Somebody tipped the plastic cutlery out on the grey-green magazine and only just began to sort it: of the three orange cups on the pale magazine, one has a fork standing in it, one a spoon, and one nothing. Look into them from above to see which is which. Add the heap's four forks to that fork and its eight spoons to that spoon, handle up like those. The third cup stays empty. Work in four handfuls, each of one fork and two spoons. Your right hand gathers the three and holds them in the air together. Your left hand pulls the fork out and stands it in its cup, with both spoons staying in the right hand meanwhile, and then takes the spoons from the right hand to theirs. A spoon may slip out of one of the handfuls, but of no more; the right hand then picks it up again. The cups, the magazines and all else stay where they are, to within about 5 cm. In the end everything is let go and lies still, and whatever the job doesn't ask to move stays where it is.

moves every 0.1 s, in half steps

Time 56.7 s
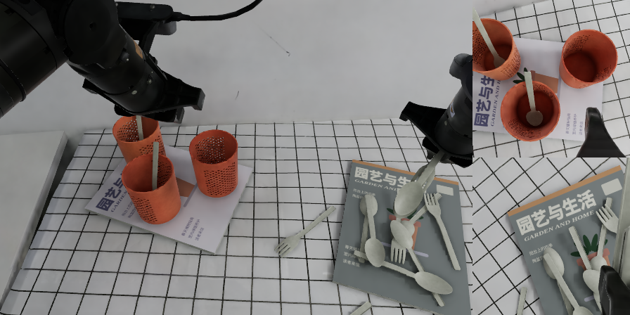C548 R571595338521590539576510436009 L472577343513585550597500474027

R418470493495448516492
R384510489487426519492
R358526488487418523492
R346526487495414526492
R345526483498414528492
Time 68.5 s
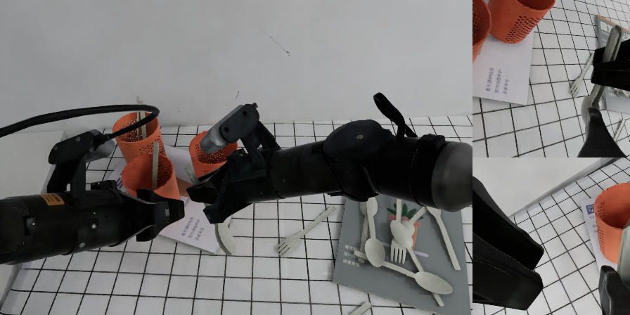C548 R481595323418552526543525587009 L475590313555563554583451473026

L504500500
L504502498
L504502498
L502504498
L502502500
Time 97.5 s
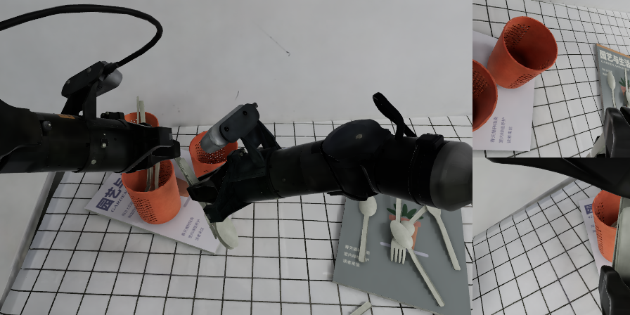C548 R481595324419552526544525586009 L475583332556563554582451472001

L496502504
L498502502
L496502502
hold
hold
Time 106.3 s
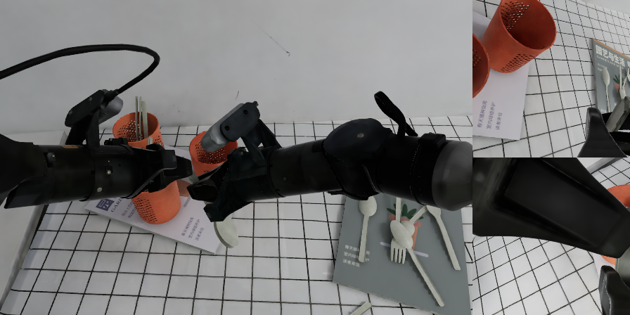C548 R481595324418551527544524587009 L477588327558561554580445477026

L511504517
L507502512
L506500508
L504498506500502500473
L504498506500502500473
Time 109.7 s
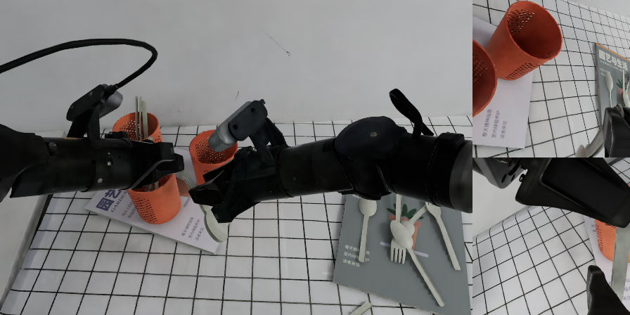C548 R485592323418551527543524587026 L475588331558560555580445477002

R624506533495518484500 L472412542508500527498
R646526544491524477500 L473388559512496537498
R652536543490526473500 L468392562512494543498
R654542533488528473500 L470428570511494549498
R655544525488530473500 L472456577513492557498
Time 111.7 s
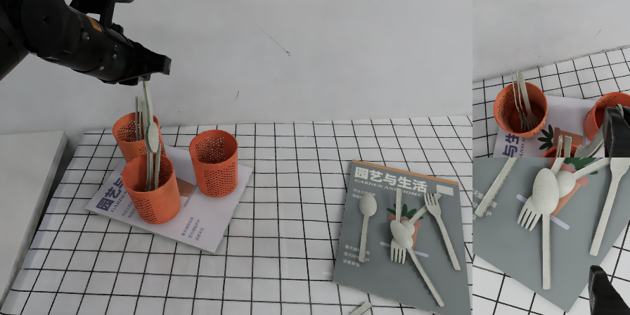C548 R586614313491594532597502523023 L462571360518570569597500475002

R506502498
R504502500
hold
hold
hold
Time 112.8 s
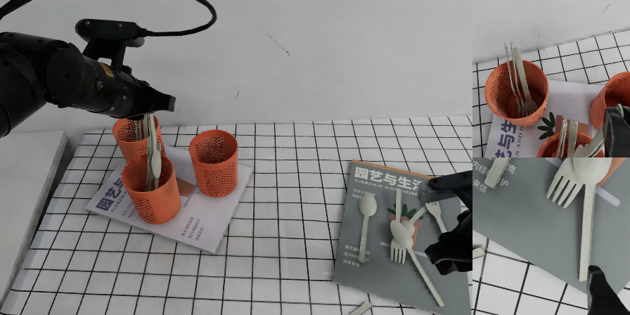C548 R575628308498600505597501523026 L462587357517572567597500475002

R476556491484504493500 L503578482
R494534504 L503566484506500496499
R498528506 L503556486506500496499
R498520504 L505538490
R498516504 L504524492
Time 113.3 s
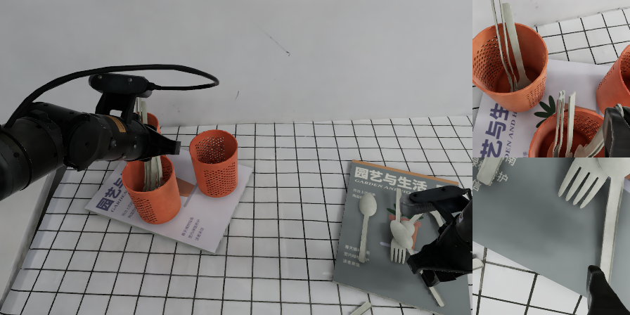C548 R573635307500600501598499521026 L461602354517571568597500475002

R498510502 L504508496
R498506502 L504498498
R498504502 L504492500
R498504502 L504492500
R498504502 L504492500
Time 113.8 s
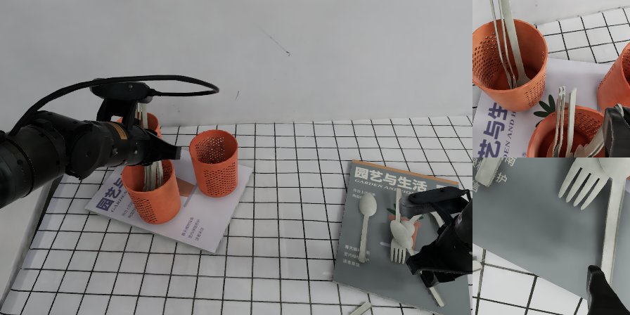C548 R573635307500600501598499521026 L461603353518571568597500475002

R498504502 L504492500
L504492500
L502492500
L502494500
L502494500
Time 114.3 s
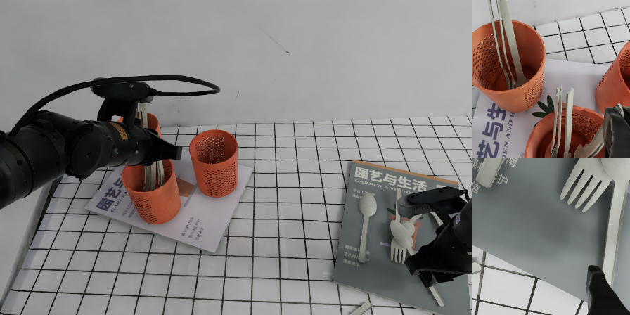C548 R573636308501600501598499522026 L462603353518570569597499475002

hold
hold
hold
hold
R498506500500498502500 L500500500500500500526
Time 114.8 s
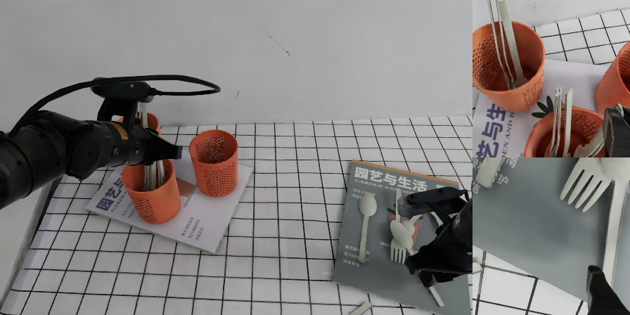C548 R573636308501600501598499522026 L462602353518570569597499475006

R498512500 L500500500500500500526
R498518500 L498468498500500500516
R498520500 L498436494
R498520502 L503416488496502502500
R498520502 L509416482492502502500
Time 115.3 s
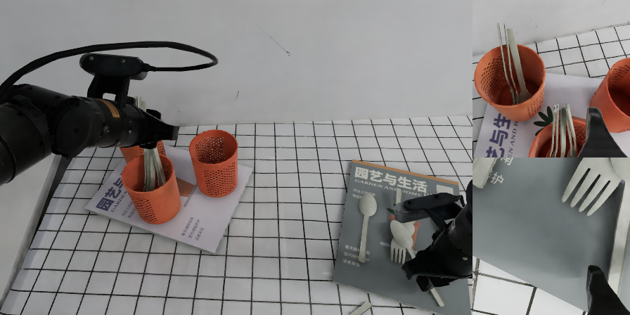C548 R573640307501600501597499522026 L462591354518569570597500475026

R498516502 L532422474478504505500
R498512500 L548424467467504508500
R498508500 L555428451459502510500
R498506500 L552438439457500512500
R498504500 L529472454467498512500
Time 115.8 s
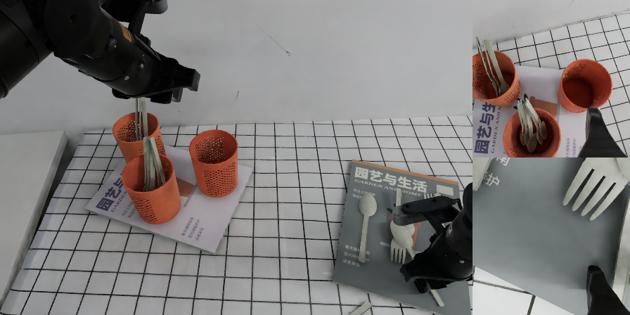C548 R573641307500600501597499522026 L473570347518580558596498472026

R498504500 L508502472477498509500
R498504500500500502474 L497520490486498507500
R498504500500500502474 L496524496490498505500
R496504500498500502488 L498520498492498504500
R496504498498500502493 L498516498494498504500
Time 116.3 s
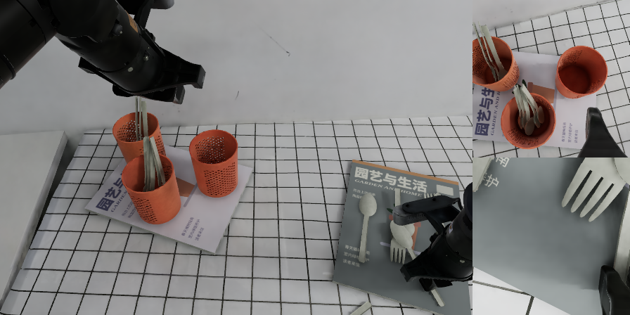C548 R573641308500600501597499523009 L474570345515583553596499473026

R498504498498500502493 L498512498494500504500
R498502498498502500493 L498508500
R496464502500504500493
R496424506502508498493
R488400535518538493493
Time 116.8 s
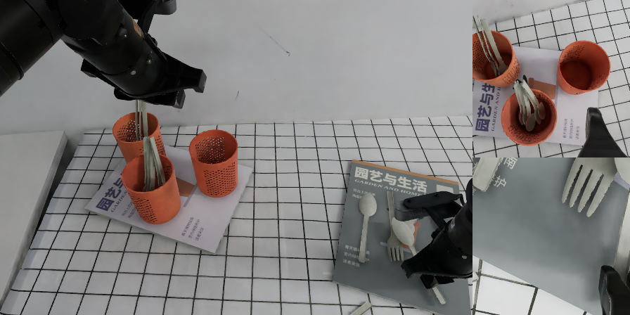C548 R572637308501600502598499520009 L474571345514584552596500474026

R480392565535566488493
R471388582550588493493
R465382588560596501493
R478412561546568505493
R494444532526536501493
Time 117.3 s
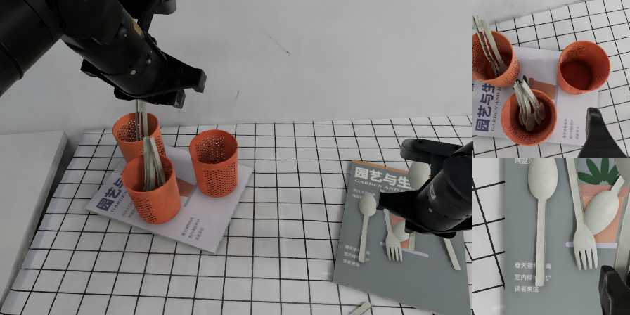C548 R565620322510596528595499469009 L474571345514584552596500474026

R507468512510512499493
R508476506506504498493
R508476506506502498493
R506476506506502498493
R506480504
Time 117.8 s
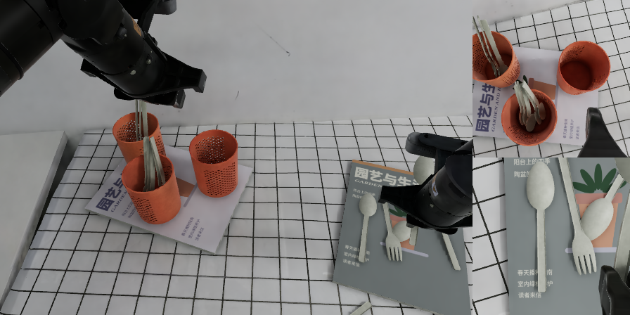C548 R566618323511595530594500466009 L474571345514584552596500474026

R504488502
R502494500
hold
hold
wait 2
R469528508482498507493
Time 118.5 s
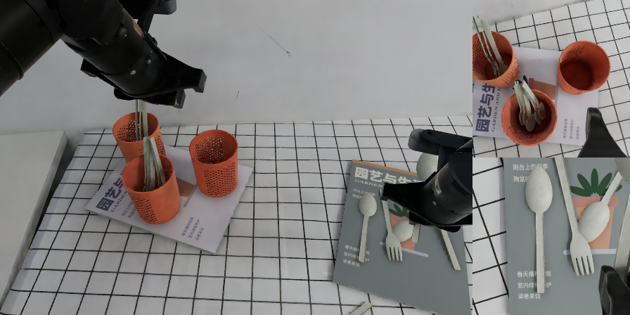C548 R566617323512595530594499465009 L474571345514584552596500474026

R441558515465498514493
R419582515451498519493
R411592511445498523493
R440576503461498516493
R468560496477498509493
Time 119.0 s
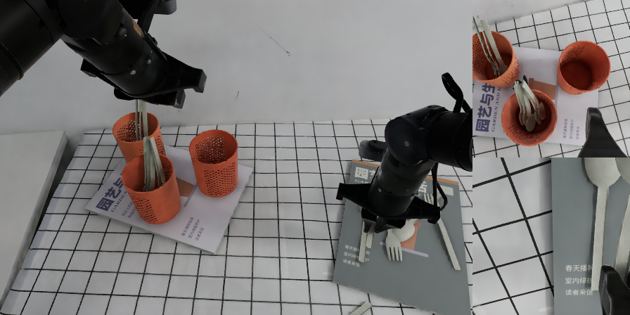C548 R552631327501600503594500466009 L474571345514584552596500474026

R490544493490500503493
R494534498
R496526500
R498524498
R498520494
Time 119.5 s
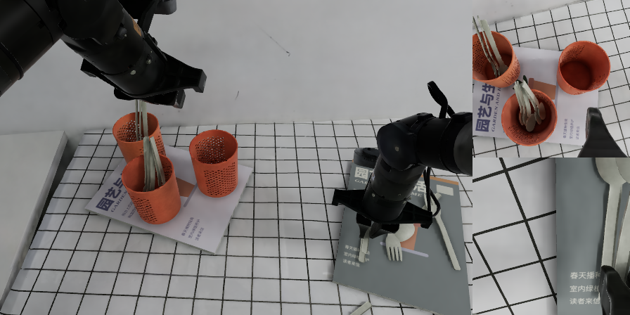C548 R551634327501600501594499466009 L474571345514584552596500474026

R498518494
R498516492
R500516492
R498514492
R498514492
R500512496
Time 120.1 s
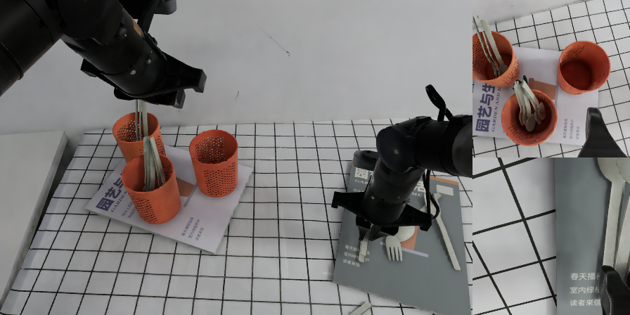C548 R551636326501600500594499466009 L474571345514584552596500474026

R500508498
hold
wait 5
R500506500
R500510500
R500514500
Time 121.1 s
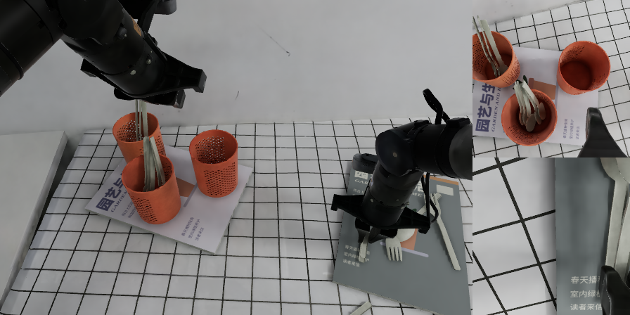C548 R551637326500600500594499466009 L474571345514584552596500474026

R500516500
R500514500
R500510500
R500504502
R500502502
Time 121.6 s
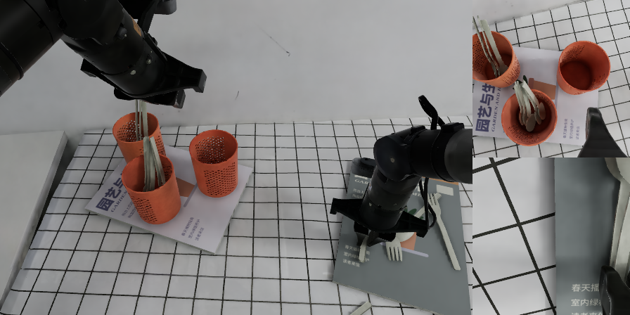C548 R551640326500600500594499466009 L474571345514584552596500474026

R500510500502500500514
R498518500502500500509
R498516500500500500505
R498508500
R498504502
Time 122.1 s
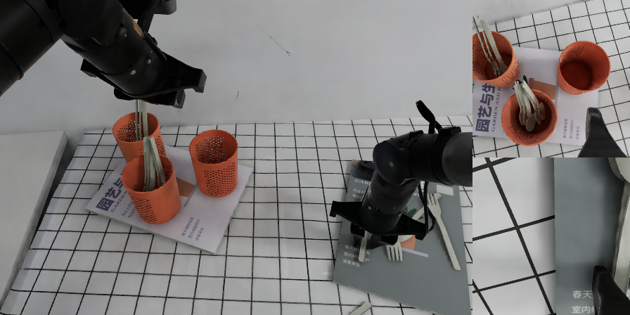C548 R551641326500600500594500466018 L474571345514584552596500474026

R498504502
R500504500500500500483
R500504502500500500483
R498504500500498500492
R498504500500498500492
R498504500500498500492
R508468504502498500492
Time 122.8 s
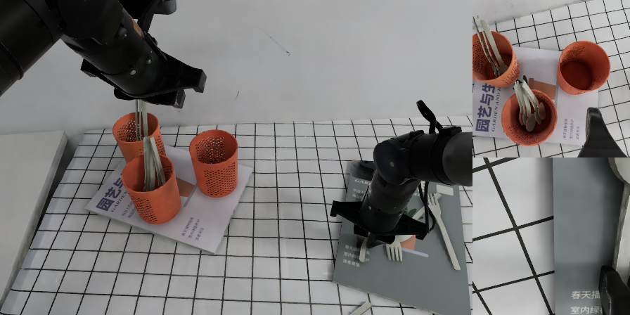C548 R552641326500600500594500466009 L474571345514584552596500474026

R518432507504496502492
R565420516510488505492
R607414526518482509492
R637422520524478505492
R646430506526474501492
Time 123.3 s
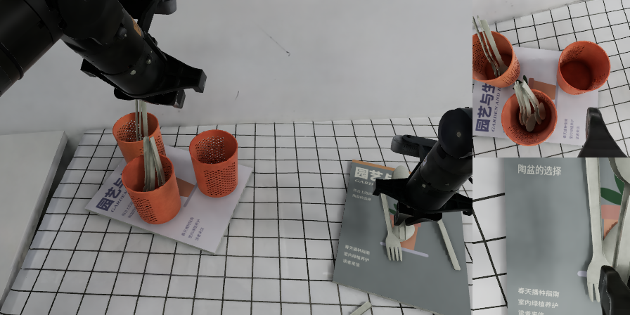C548 R569629330496599510597506476009 L474571345514584552596500474026

R647434488528474496492
R645434482531474492492
R642434470533474486492
R640434462533474480492
R590452471523482483492
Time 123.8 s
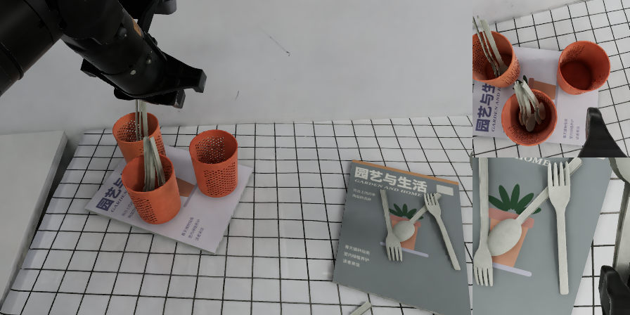C548 R599618325499596528600503493009 L474571345514584552596500474026

R541470486515488489492
R508482496508496496492
R500486498
R500484498
R500484500
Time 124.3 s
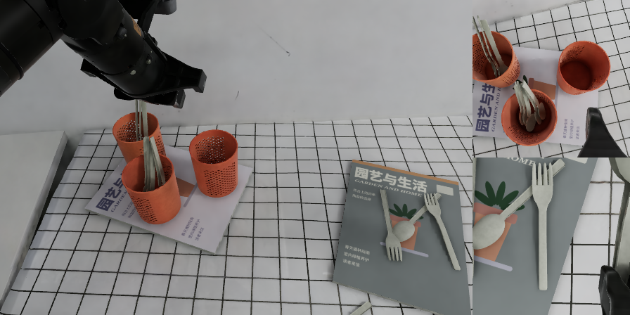C548 R602616324500595531600501497009 L474571345514584552596500474026

R502488500
R500494498
hold
hold
hold
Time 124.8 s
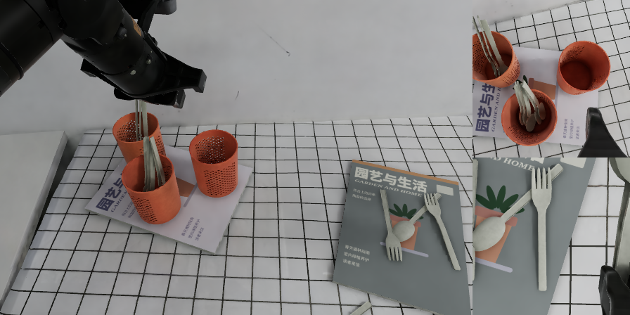C548 R602615324501594533600501496009 L474571345514584552596500474026

hold
R470530506482500501492
R441560515468500502492
R421582522456500501492
R419586523452500499492
R447570515468502498492
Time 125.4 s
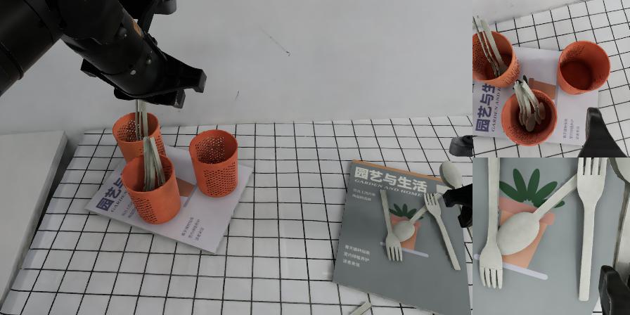C548 R589628328499599511600502497009 L474571345514584552596500474026

R478552507484502497492
R498536502494502498492
R502530502
R502524502
R502518500
